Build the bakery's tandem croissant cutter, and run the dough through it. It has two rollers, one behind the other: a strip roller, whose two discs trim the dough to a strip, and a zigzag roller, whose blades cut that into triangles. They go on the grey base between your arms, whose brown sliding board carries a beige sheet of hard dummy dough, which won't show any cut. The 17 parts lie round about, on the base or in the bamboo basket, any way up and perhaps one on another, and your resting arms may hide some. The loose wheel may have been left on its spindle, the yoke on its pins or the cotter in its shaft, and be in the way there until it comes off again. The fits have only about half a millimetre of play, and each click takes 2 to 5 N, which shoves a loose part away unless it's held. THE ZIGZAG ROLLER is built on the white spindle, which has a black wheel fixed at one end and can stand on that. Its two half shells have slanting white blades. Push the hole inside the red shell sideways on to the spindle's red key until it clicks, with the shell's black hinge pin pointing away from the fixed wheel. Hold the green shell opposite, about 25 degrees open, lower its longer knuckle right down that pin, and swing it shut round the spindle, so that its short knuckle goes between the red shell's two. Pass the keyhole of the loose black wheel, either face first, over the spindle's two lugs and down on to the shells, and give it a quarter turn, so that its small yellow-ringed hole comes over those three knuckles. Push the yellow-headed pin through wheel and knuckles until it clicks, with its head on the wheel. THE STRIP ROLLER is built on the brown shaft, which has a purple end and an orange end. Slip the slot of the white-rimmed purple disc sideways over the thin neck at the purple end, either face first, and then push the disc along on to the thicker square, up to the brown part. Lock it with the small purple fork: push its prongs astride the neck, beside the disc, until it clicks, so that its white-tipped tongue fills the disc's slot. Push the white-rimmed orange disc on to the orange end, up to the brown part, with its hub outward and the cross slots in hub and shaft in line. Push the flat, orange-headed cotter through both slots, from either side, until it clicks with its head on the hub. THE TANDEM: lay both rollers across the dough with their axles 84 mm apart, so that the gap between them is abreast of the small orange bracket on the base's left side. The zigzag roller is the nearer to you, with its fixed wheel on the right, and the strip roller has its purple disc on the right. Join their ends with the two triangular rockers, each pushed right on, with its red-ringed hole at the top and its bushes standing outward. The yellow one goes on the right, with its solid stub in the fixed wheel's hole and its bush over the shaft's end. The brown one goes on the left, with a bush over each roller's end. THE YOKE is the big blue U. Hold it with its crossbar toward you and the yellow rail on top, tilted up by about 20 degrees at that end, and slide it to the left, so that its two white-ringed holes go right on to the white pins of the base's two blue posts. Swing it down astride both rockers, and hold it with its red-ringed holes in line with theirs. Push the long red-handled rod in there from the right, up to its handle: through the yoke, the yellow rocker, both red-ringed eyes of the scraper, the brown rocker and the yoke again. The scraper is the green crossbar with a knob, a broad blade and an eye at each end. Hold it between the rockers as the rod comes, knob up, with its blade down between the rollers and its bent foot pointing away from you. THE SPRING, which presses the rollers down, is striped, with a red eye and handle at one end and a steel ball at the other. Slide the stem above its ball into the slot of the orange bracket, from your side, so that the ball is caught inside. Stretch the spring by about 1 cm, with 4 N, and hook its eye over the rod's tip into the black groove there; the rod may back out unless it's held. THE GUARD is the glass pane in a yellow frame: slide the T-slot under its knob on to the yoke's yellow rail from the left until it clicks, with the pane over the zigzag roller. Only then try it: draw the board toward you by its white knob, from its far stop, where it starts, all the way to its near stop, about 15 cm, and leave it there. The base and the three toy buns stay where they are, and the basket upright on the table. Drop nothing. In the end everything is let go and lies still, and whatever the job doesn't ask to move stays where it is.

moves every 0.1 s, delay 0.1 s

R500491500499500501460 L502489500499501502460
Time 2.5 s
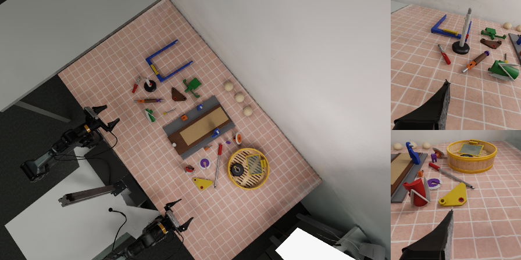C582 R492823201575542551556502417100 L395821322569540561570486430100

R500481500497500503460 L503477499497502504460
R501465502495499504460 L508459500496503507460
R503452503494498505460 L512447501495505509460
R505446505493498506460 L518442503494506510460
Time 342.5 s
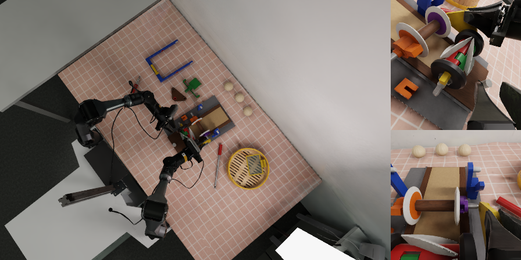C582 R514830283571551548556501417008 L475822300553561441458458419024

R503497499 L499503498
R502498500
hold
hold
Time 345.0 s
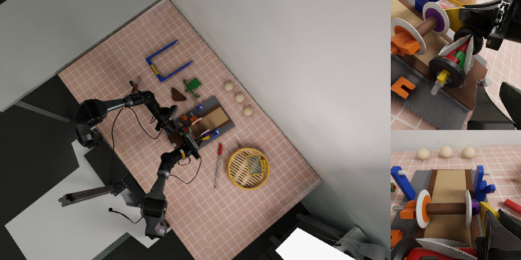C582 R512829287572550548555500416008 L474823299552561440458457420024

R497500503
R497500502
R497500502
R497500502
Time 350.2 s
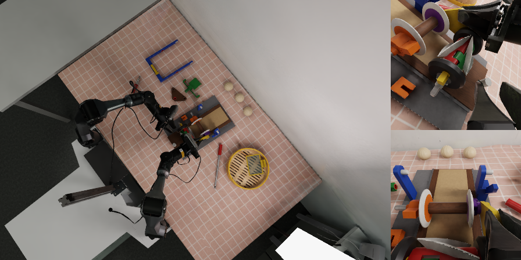C582 R511829288572550548555500417008 L474823299552561440458457420024

L508489513506492497512
L513483522510486496506
L515477530513481495500
L514477534513479495500
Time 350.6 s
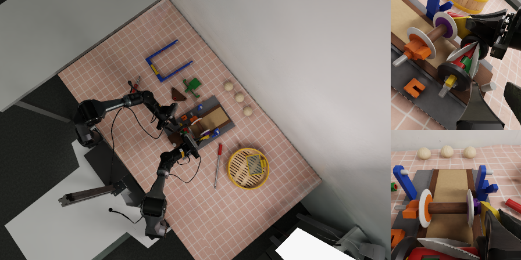C582 R511829288572550548555500417008 L477820303558562448464462415035

L513479534513478495500
L511483534512478495500
L508486535511477496500
L506490536510477496500
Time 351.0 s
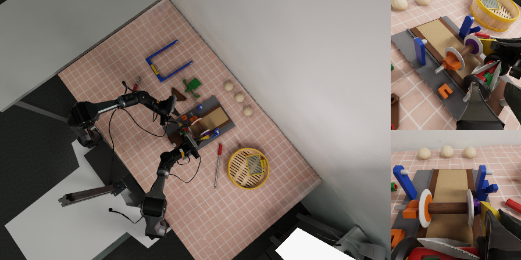C582 R511829288572550548555500417008 L482814314571564471483476404035

L504493537509477496500
L502496537508477496500
L500499538508476496500
L498503538508476496500
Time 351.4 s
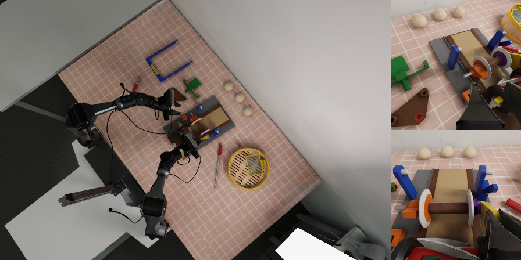C582 R511829288572550548555500417008 L483812325578563495507484401035

L497505539508476496500
L495510539508476496500
L493514539507476496500
L490521537508476496500
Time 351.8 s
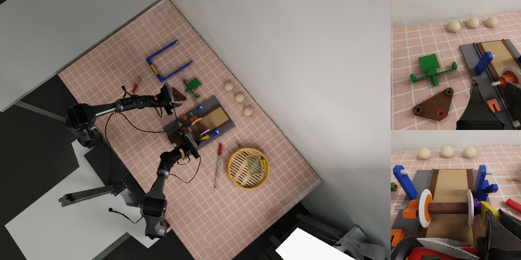C582 R511829288572550548555500417008 L483815337578559520531491405035

L488527536507476496500
L491519525505483497500
L490520522507486497500
L488523522509485496500
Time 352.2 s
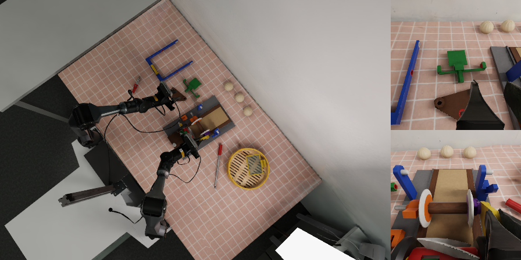C582 R511829288572550548555500417008 L479823347572556541552495415035

L489521519507486496500
L486523517509487495500
L485523516510488494500
L485522514510489494500
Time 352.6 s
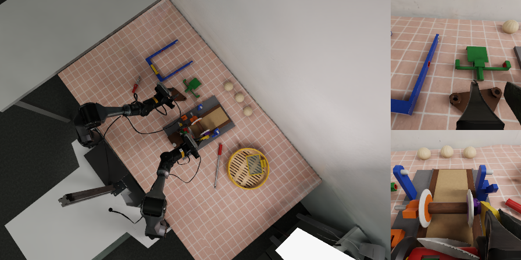C582 R511829288572550548555500417008 L475832354565551556565499424035

L486519510510491493500
L488514505510494492500
L490510502509496492500
L492507500508497493500
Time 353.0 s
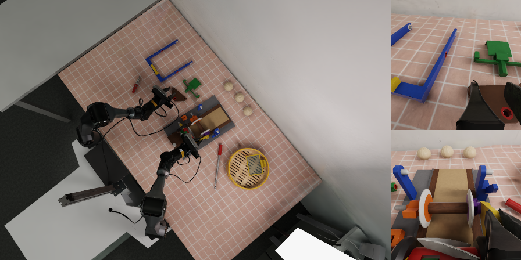C582 R511829288572550548555500417008 L470840357561543567573502432035

L494504499507498493500
L496502499506499494500
L496501497506500494500
L497500495506501494500
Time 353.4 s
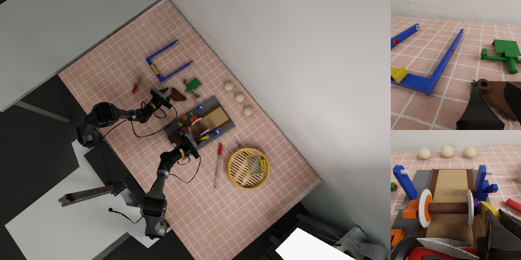C582 R511829288572550548555500417008 L467843358560536571576502435035

L496501494506501493500
L496501494506501493500
L498499494505501494500
L500496495504502496500
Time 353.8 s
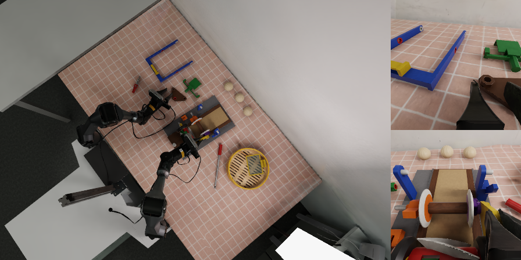C582 R511829288572550548555500417008 L466845358561530574577501436035

L501495495503502497500
L501495495503502498500
L500496495502502498500
L500496495502502499500
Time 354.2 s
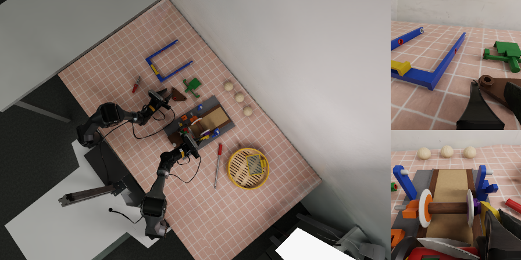C582 R511829288572550548555500417008 L466845358561528574577500436035

L501497497
L501497498
L501497499
hold
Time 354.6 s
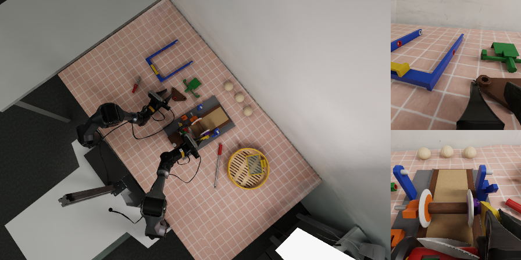C582 R511829288572550548555500417008 L466845357562526574576501435035

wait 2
L506501506
L510502510
L512503512500501499500
L511505513
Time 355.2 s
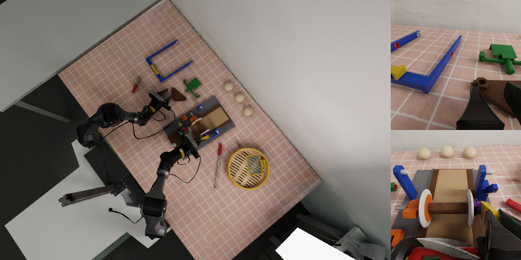C582 R511829288572550548555500417008 L468844357563525573576500434035

L509506513
L509506511
L508505510
L506505509
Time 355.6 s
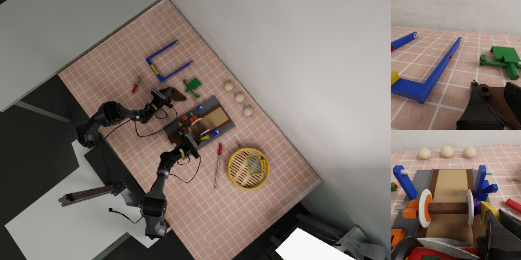C582 R511829288572550548555500417008 L470845360564524573575500434035

L506505509
L506505510
L506505509
L504504507
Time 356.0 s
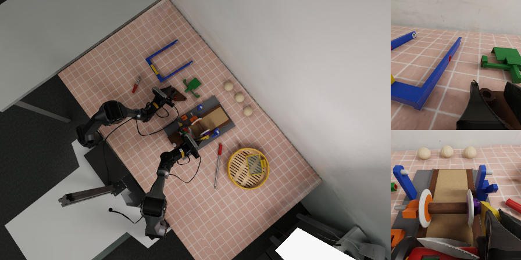C582 R511829288572550548555500417008 L472846362564524573575499434035

L503504504
L502503504
L502503504
L501503504
L501503504
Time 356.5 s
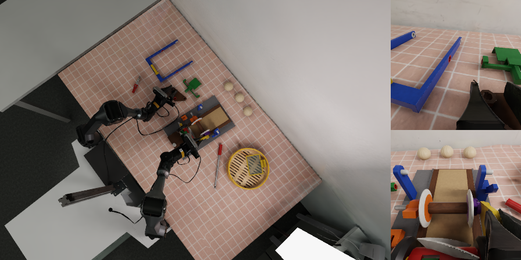C582 R511829288572550548555500417008 L473846363564525573575499434035

L501502503
L501501502
hold
hold
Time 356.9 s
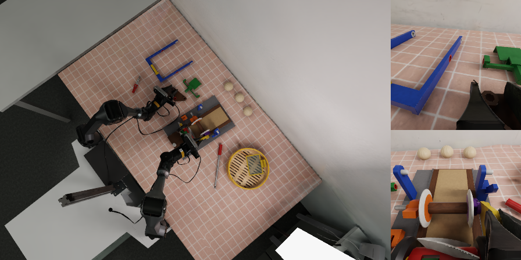C582 R511829288572550548555500417008 L473847364564526573575500434035

hold
L500500500500499500465
L500500500500500500465
L500500500500500500480
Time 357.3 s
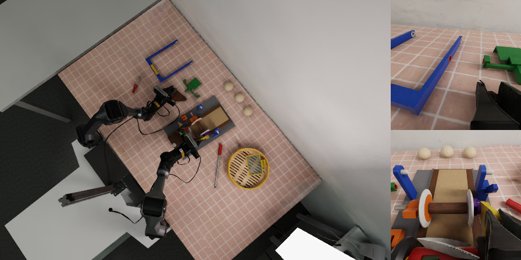C582 R511829288572550548555500417008 L473846364564525573575500434011

L499502499
L499502499
L499502499
L499502499
L499496499
L499490499
L499481499
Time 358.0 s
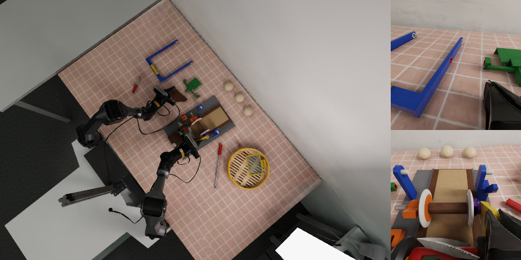C582 R511829288572550548555500417008 L473846364564525573575500434000

L499472500
L499476500
L498484500
L497492500
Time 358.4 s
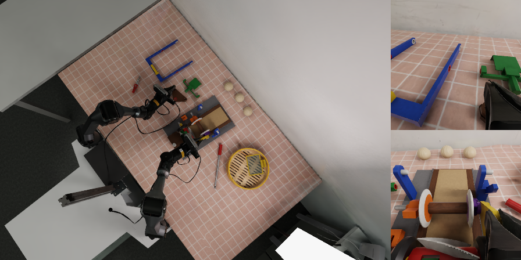C582 R511829288572550548555500417008 L474840364564526572575500433000

L498494500
L498494500
L498494501
L499495501
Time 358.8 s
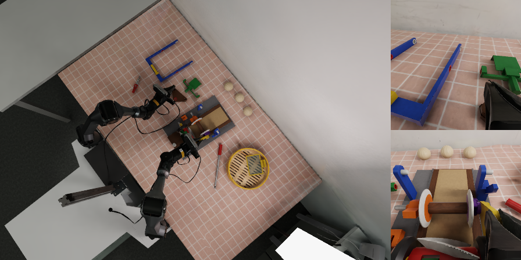C582 R511829288572550548555500417008 L473840364564526572575500434000

L499496500
L499497500
hold
hold
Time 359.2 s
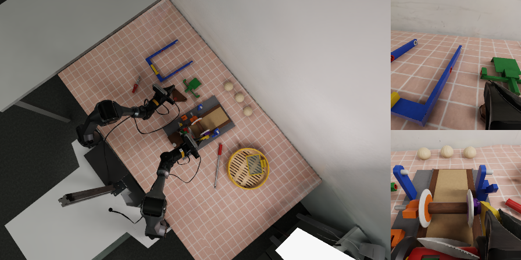C582 R511829288572550548555500417008 L473839364564526572575500434000

hold
L501499500500500500536
L501499500500500500536
L501499500500500500525
L501500500500500500506
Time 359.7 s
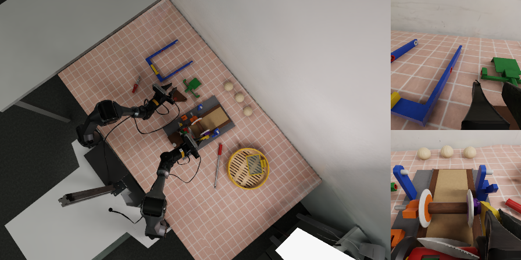C582 R511829288572550548555500417008 L473839364564526573575500434033

hold
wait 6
L495498494
L490496488
L486502485
